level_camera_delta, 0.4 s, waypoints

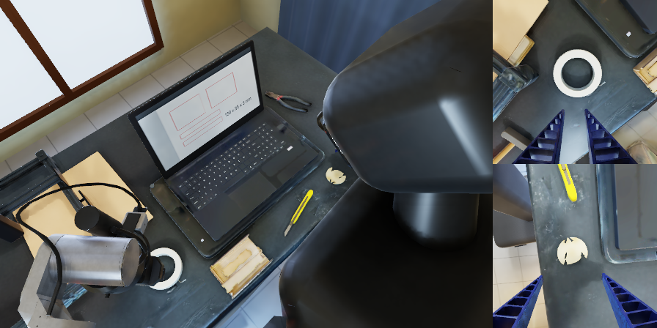R 287 775 459, -24 95 -19, -62 0 79, 81. L -222 732 140, 1 99 17, 100 0 -7, 29. Camera 845, 0 87 50, 100 0 0

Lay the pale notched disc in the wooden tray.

R493520494500500500501 L500500500500500500501
